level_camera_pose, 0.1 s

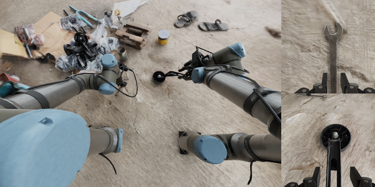R 251 651 350, -62 78 5, 18 8 98, 54. L -176 742 309, 0 100 -1, 90 0 -44, 25. Camera 770, -3 95 31, 100 3 0
R563663338438578505518508598054 L456686327500600499590500456025

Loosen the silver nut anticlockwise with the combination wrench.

R563663337437577512520501598054 L456688327500600499590500456025
